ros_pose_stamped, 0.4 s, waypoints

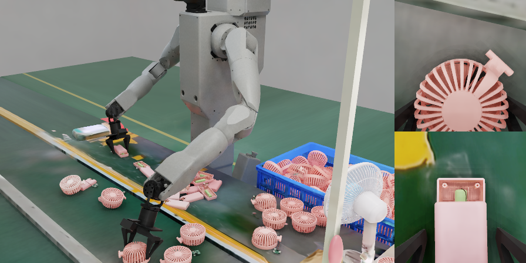R 402 -264 15, 3 45 -89, 100 -4 1, 73. L 708 609 30, 45 19 -87, 40 -91 1, 85. Base. Head 21 62. Camera 1189 1745 895, -50 -80 -34, -85 53 0
right_pose: {position: {x: 0.4020, y: -0.2643, z: 0.0150}, orientation: {x: -0.700, y: -0.675, z: -0.172, w: 0.156}}
right_gripper: {position: 0.0728}
left_pose: {position: {x: 0.7079, y: 0.6086, z: 0.0296}, orientation: {x: -0.946, y: -0.201, z: -0.250, w: 0.047}}
left_gripper: {position: 0.0854}
base: {forward: 0.0000, left: 0.0000, turn_left: 0.000}
head: {pan: 0.361, tilt: 1.084}

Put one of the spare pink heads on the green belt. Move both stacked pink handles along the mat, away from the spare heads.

right_pose: {position: {x: 0.4021, y: -0.2643, z: 0.0152}, orientation: {x: -0.700, y: -0.675, z: -0.172, w: 0.155}}
right_gripper: {position: 0.0732}
left_pose: {position: {x: 0.7078, y: 0.6027, z: 0.0202}, orientation: {x: -0.947, y: -0.199, z: -0.247, w: 0.049}}
left_gripper: {position: 0.0900}
base: {forward: -0.0002, left: 0.0001, turn_left: 0.001}
